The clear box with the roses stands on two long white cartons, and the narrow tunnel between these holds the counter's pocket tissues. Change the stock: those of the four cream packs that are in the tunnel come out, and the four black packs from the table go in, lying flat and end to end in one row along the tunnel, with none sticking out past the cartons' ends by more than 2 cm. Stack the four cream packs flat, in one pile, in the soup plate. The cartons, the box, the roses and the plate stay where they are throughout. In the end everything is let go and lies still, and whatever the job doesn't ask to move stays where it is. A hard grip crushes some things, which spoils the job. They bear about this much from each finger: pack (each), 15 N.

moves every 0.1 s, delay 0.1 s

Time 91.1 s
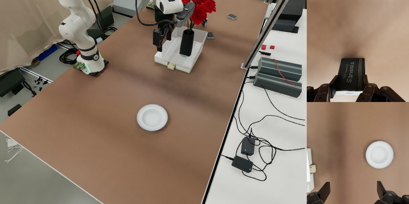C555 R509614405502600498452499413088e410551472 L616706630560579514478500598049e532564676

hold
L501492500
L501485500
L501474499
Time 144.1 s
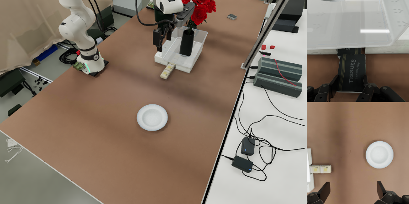C555 R509614405502600498452499413088e410551472 L569714561473582450412500547049e573588679

L501506493
L500503496
hold
hold
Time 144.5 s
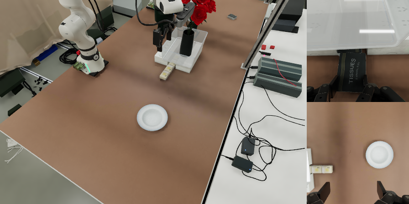C555 R509614405502600498452499413088e410551472 L569715560472582450412499547049e573589678

hold
hold
hold
hold
hold
L500499502
L500499502
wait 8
L499499499
L498499497
L496500493
L494500489
L494500488
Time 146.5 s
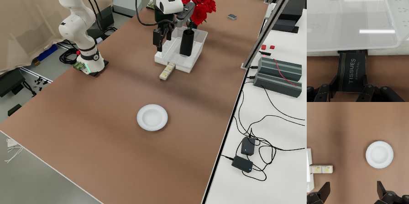C555 R509614405502600498452499413088e410551472 L568715559472582450412499547049e573589678

L495501486
L496501485
L498502485
L499502486
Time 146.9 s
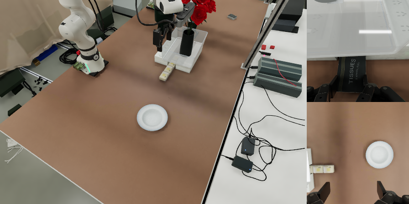C555 R509614405502600498452499413088e410551472 L566715557472582450412499547049e572589676

L498502487
L497502488
L498502490
L499502491
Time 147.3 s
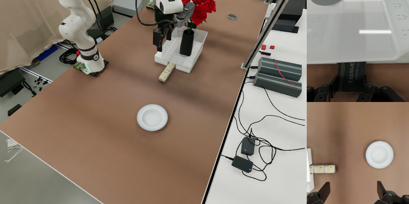C555 R509614405502600498452499413088e410551472 L565714555472582450412499547049e571590675

L500503492
L501503493
L501503493
L501503493
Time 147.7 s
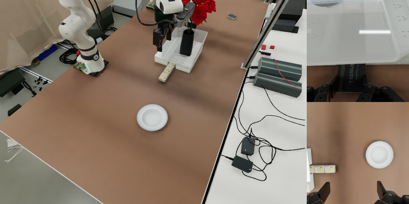C555 R509614405502600498452499413088e410551472 L565714555473582450412499547049e571590675

L500503494
L500502495
L499502497
L500502498
